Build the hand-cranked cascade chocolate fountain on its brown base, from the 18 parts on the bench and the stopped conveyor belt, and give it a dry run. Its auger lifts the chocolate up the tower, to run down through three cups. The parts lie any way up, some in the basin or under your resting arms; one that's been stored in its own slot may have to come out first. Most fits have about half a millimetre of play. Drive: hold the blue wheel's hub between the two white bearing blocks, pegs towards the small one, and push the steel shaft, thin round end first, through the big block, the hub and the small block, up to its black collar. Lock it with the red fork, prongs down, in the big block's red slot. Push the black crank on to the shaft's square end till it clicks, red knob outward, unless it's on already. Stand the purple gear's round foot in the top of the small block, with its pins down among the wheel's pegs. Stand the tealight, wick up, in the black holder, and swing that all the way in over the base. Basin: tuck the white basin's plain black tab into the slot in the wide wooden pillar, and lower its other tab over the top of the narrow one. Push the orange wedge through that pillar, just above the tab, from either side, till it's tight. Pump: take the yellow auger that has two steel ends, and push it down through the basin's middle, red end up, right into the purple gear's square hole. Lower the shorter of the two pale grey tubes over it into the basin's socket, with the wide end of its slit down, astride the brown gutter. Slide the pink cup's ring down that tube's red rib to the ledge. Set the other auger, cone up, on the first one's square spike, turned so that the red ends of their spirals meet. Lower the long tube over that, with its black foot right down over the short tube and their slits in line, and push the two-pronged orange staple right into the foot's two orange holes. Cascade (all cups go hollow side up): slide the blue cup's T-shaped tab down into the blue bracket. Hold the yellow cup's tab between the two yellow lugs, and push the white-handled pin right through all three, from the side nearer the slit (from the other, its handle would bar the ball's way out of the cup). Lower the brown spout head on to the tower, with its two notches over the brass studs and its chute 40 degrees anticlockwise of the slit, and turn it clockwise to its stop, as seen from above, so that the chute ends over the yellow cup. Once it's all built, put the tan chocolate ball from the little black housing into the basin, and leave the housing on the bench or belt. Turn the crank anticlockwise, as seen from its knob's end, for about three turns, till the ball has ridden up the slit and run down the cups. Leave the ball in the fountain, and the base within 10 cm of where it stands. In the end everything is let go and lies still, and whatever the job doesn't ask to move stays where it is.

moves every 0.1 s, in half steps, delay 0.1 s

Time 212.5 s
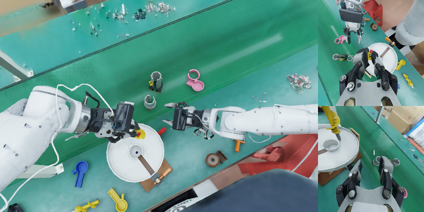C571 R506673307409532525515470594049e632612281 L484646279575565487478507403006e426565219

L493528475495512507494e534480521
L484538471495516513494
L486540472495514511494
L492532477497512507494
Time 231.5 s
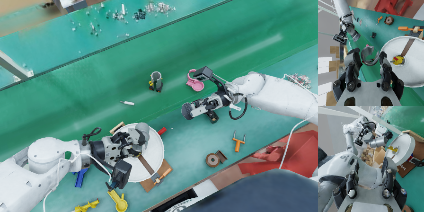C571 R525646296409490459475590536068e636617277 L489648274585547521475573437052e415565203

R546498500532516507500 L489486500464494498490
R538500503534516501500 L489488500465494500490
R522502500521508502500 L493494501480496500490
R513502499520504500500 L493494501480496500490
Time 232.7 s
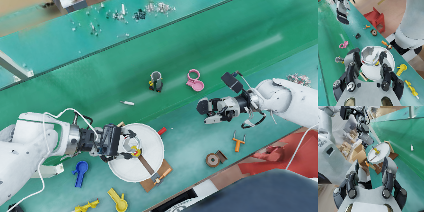C571 R536648297403506478486556582068e647608260 L483643271586551497487516402052e421562210

R513496510551526508500e452798310 L492516499476496501490e529494534
R503492508546524509500e436808318 L497524503491498501490e526494531
R489490506541522511500e418804335 L496526498
R469484502535518515500e402784367 L498518499496498500490
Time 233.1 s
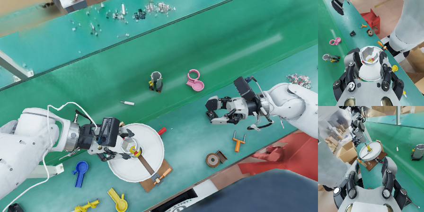C571 R544650299401514491497539592068e650617246 L481645271586551492490502401052e425561215

R449476498527508518500e399736416 L500512500
R444472500532510518500e396680438 L500506500e524488519
R466474509535520510500e415612440 Le531484520
R495492513532526503500
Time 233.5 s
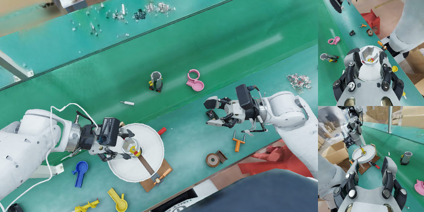C571 R539649299401510503505520598068e638650227 L482647270586550492490500400052e427561218

R505500513529526499500
R504500510522520500500
R503500508517516501500e471514461 Le523490512
R502500505509508499500e493500482 Le521490511
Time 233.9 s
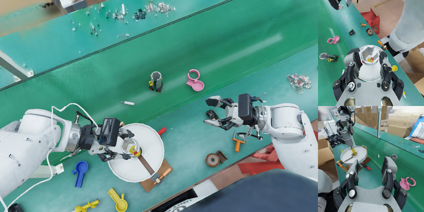C571 R540648302403507522522499597068e626660216 L482647271586550492491500400052e430560219

R500504500
hold
hold
hold
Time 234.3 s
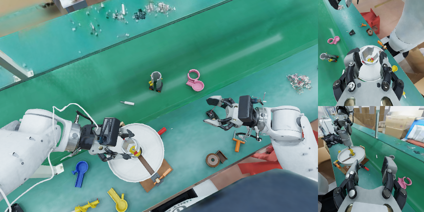C571 R540648302403508523523499597068e625660214 L481647271586550492490500400052e431559220

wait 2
L500506500
L500512500498502499490
L500516500
L500516500
L502516501e509506515
L502514501e512504514
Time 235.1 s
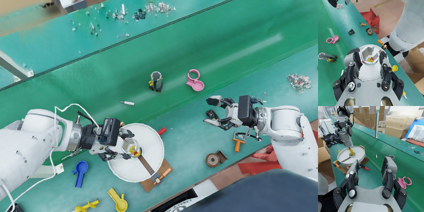C571 R540648302403508523523499597068e625660214 L481650271586550491490500401052e432561222

L498516499
L498516499
L501516498
L501516498
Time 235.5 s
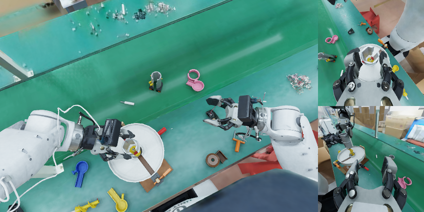C571 R540648302403508523523499597068e625660214 L481653271586550490489499401052e432562224

L500516500
L500514500
L500514500
L500514500
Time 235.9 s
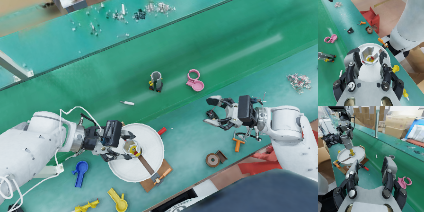C571 R540648302403508523523499597068e625660214 L481655271586550490489499401052e432563225

L500514500
L500514500
L500516500
L500518500
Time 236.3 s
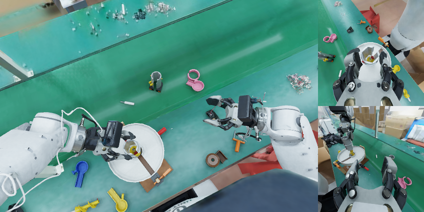C571 R540648302403508523523499597068e625660214 L481657271586550490489499401052e432565225

L500514500
L502514501
L501516503
L502514501
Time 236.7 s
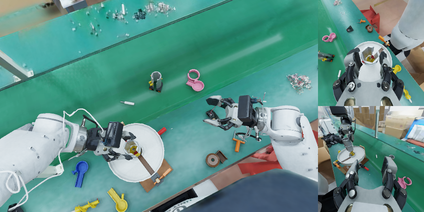C571 R540648302403508523523499597068e625660214 L481661271586550491490499401052e432567227

L502514501
L502516501
L503514499
L503514499
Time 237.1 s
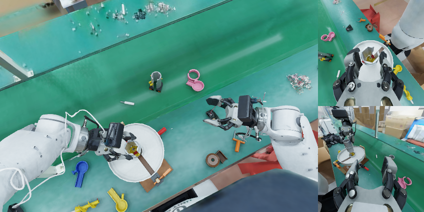C571 R540648302403508523523499597068e625660214 L481663271586550491490499401052e432568228

L503514499
L503514499
L503514499
L500516500
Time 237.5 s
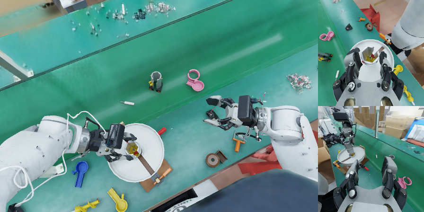C571 R540648302403508523523499597068e625660214 L481665271586550491490499401052e431570228

L500514500
L500514500
L500514500
L502514501
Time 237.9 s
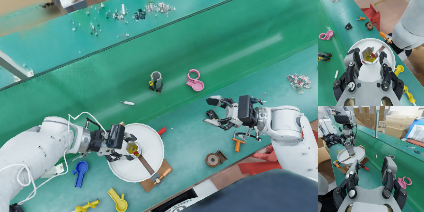C571 R540648302403508523523499597068e625660214 L481668271586550491490499401052e431572229

L503514499
L503516499
L503512499
L503510499
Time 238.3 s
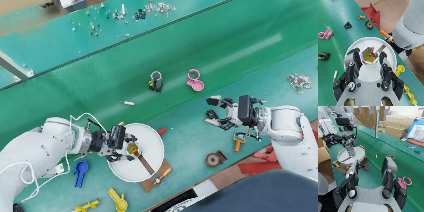C571 R540648302403508523523499597068e625660214 L481670271586550491490499401052e431574230

L502510501
L502514501
L502516501
L500514500
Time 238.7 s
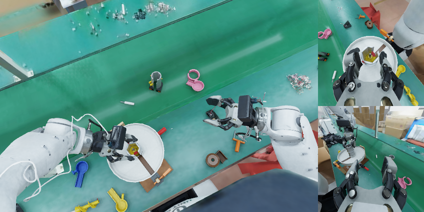C571 R540648302403508523523499597068e625660214 L481672271586550490490499401052e431575231

L500514500
L502516501
L502516501
L500514500
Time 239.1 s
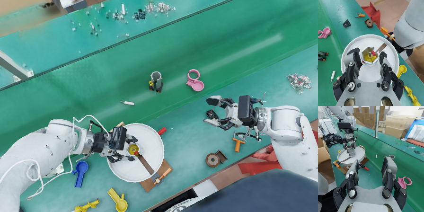C571 R540648302403508523523499597068e625660214 L481675271586550491490499401052e431577232

L500516500
L502510501
L502510501
L502512501
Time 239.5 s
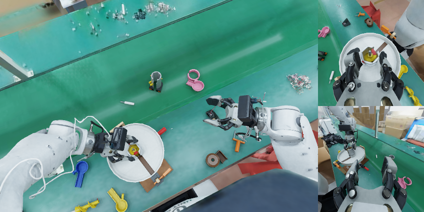C571 R540648302403508523523499597068e625660214 L481677271586550491490499401052e431579232

L500516500
L500516500
L502514501
L502508501
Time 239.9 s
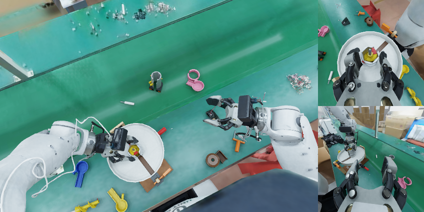C571 R540648302403508523523499597068e625660214 L481679271586549491490499401052e431581233

L500500500
hold
hold
hold
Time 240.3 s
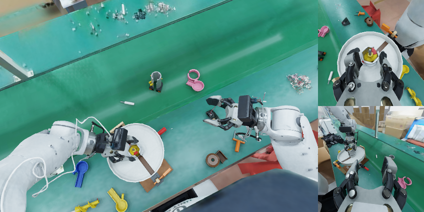C571 R540648302403508523523499597068e626660215 L481679271586550490490499401052e431581233

hold
R512506507497502492500 L500500500500500500516
R522512514491502485500 L500500500500500500516
R539518521489502476500 L480488502500500500514
R551526528485504468500e584418542 L459476504
